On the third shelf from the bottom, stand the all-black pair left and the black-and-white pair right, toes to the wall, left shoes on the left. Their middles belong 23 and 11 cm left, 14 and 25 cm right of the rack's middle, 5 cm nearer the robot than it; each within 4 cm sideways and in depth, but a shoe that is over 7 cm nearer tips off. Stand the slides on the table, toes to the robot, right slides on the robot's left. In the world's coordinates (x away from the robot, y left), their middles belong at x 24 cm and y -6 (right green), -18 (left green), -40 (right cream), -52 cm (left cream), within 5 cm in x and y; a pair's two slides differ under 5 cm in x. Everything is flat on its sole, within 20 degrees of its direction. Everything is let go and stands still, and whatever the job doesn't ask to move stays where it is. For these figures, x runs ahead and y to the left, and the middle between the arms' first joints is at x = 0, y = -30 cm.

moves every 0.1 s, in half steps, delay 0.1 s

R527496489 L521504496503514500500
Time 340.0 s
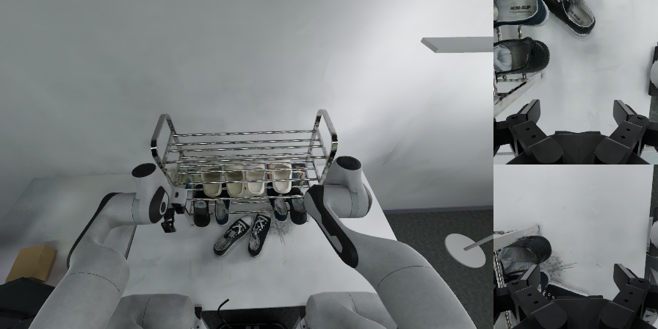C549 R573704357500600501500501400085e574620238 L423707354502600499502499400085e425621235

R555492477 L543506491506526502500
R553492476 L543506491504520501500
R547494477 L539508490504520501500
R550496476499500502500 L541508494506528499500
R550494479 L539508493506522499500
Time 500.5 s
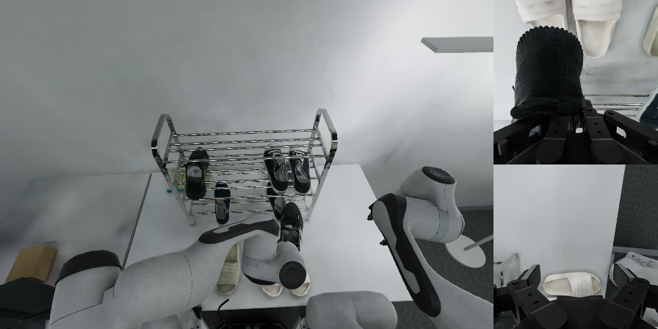C549 R614689334498600500512500401085e586635218 L529715335505583556400504502006e427614262

L411432492501494506494
L411432495501494506494
L413430496500494503494
L416426499502494501494
L418424500504496501494
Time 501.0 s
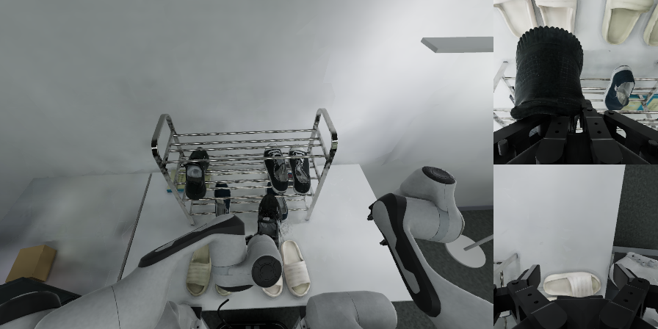C549 R614689334498600500512500401085e586635218 L505697334498582558400501495006e403620246

L424422508506496502494
L425422513507496501494
L422428529506496502494
L422430542506496502494
L434452549503496503494
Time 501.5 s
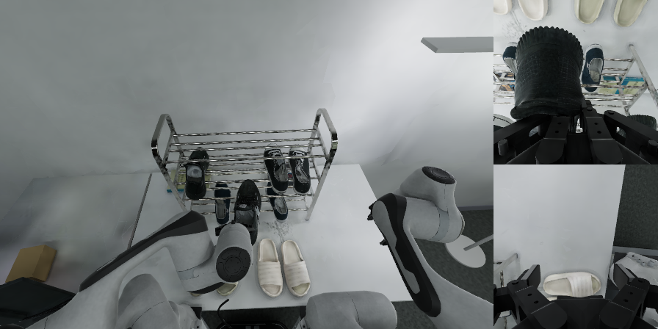C549 R614689334498600500512500401085e586635218 L484678339493578562400499490006e388631235

L450470549502496501494
L455482549500496503494
L472484534
L478492539499498502494
L477500551496498502494
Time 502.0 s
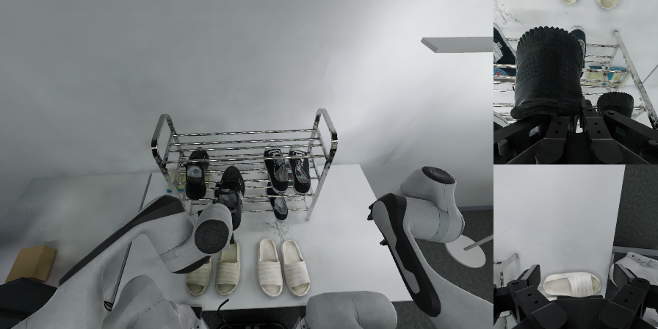C549 R614689334498600500512500401085e586635218 L471671349489578562401497486006e387633232

L462502569
L478496546497500500494
L490500541
L494504555499500502494
L489506564
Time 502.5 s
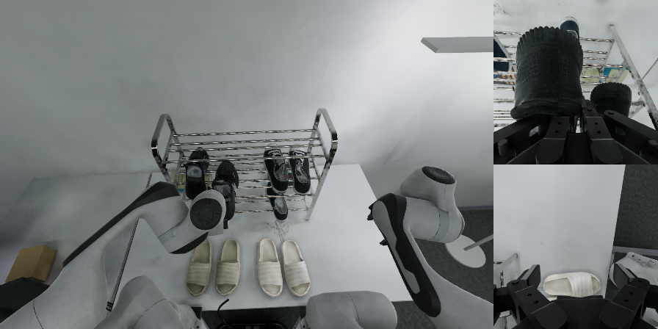C549 R614689334498600500512500401085e586635218 L465673361487580559401495485006e391629236

L495500563
L504494562
L501494547
L502500545
L502496538
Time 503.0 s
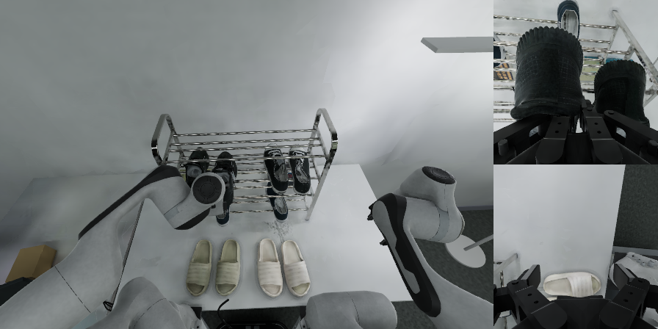C549 R614689334498600500512500401085e586635218 L464674375487580558401495484006e399622244

L501494550
L501498534
L505496522
L502494520
L501496527
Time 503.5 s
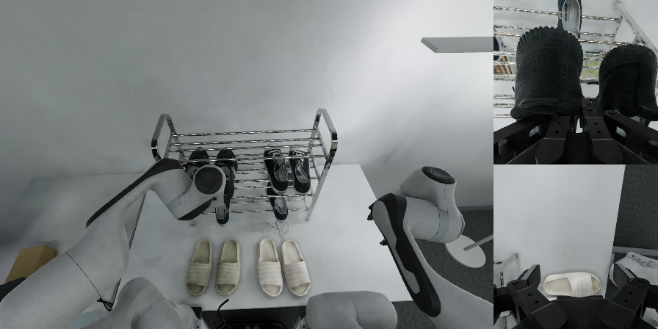C549 R614689334498600500512500401085e586635218 L464673382487580559401495484006e402619248

L500500526
L502498520
L501496514
L501502514
L501508514
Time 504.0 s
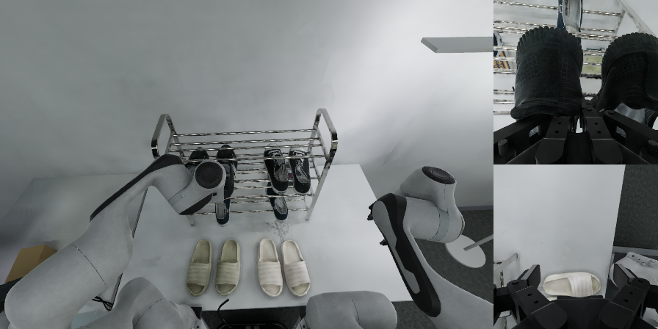C549 R614689334498600500512500401085e586635218 L463674386487580559401495484006e404618251

L501508514
L502502510
L503496505
L502498504500500500524
L502498504500500500524
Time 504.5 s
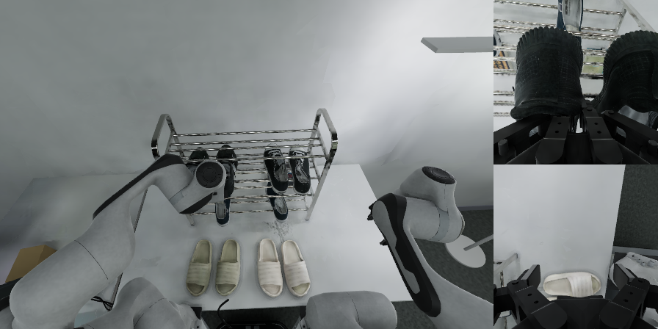C549 R614689334498600500512500401085e586635218 L463675387487580559401495485006e405617252

L502498504500500500524
L502502501500500500515
L500504500500500500507
hold
hold
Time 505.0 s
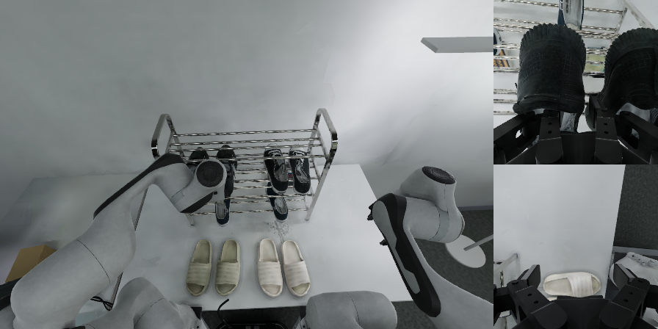C549 R614689334498600500512500401085e586635218 L464675388487580559401495485030e405617252

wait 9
L501472493
L500446484
L500428474
L501436470
L504458457
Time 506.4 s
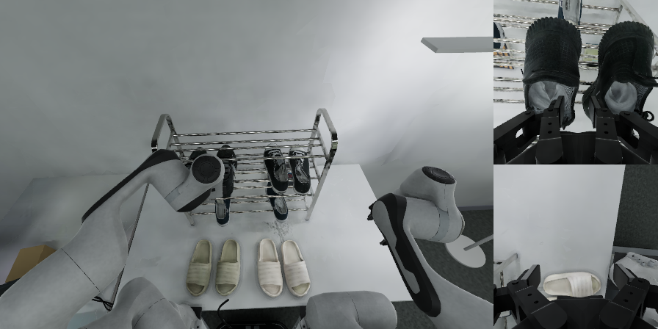C549 R614689334498600500512500401085e586635218 L463664385487579560401495484030e403619249

L505468440
L503478436
L515492437496506499540
L531508440494514498540
L540512435494518498540
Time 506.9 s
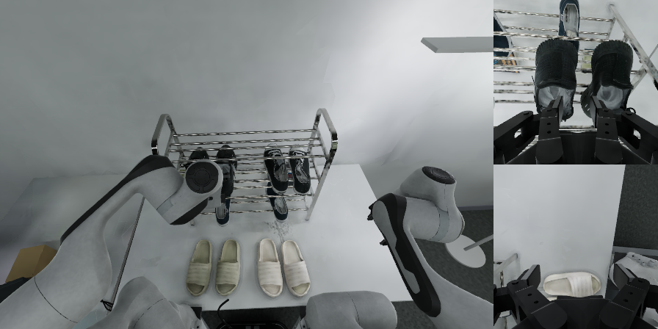C549 R614689334498600500512500401085e586635218 L466658371489580559401495488037e397624242

L539514439495520496540
L543520444495522496536
L545524454495520496527
L530516470497514497519
L525510476496512499510
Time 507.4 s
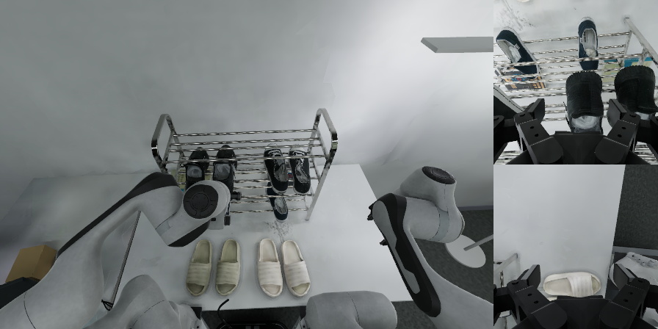C549 R614689334498600500512500401085e586635218 L476662357501582557400498505078e389628240

L523510478496512499500
L527512476497512497500
L520510482497510497500
L513508484497508497500
L513506487498506499500
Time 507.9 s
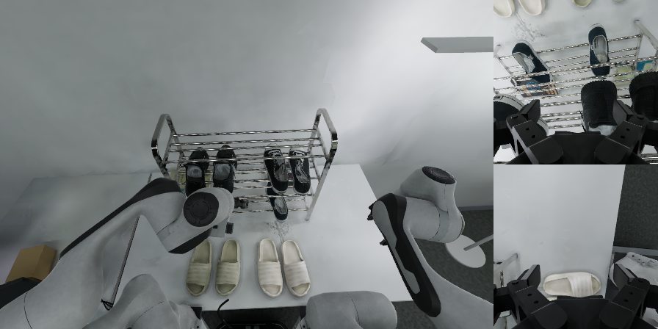C549 R614689334498600500512500401085e586635218 L482664352507583555401499514085e387629240

L513504487498506499500
L512506489498506499500
L512506489498506499500
L510506490498506499500
L506504492
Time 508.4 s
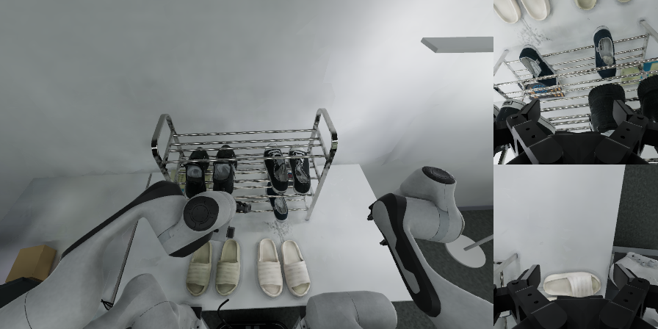C549 R614689334498600500512500401085e586635218 L484666350510583554402500519085e385630241

L503500497
hold
hold
hold
hold
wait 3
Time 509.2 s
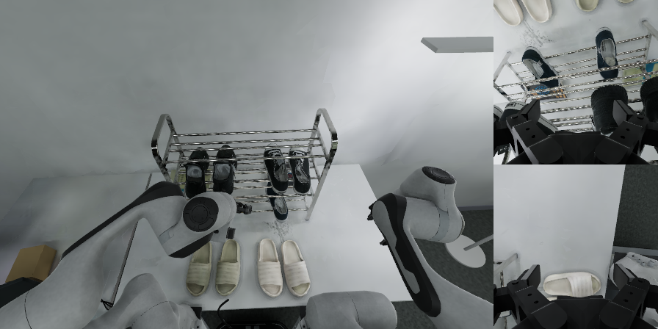C549 R614689334498600500512500401085e586635218 L485666349511584554402500520085e385630241

hold
hold
hold
hold
hold
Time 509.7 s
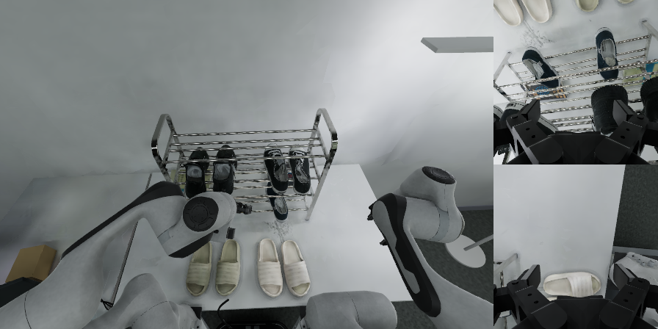C549 R614689334498600500512500401085e586635218 L485666349511584554402500520085e385630241

done
